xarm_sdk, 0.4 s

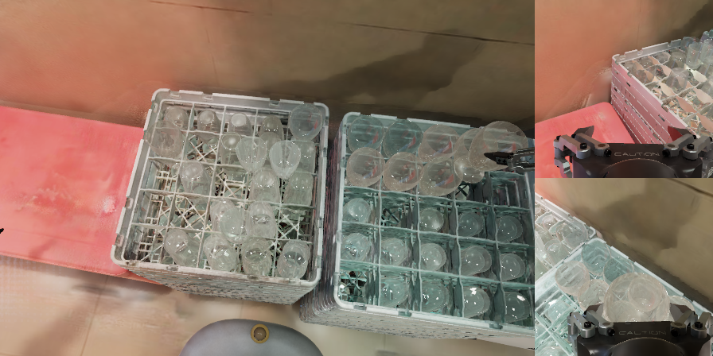R 558 -442 1009, 45 38 -81, 64 -76 -1, 88. L 297 553 944, 68 -43 -59, -50 -86 5, 101. Camera 168 -29 1667, 36 5 -93, 13 -99 0
right.set_servo_cartesian([558.2, -442.3, 1009.2, -179.5, -36.0, 39.8])
right.set_gripper_position(741)
left.set_servo_cartesian([297.2, 553.4, 943.5, 174.9, -53.8, -26.2])
left.set_gripper_position(850)

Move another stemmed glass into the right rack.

right.set_servo_cartesian([553.2, -497.9, 950.0, -180.5, -36.0, 38.9])
right.set_gripper_position(618)
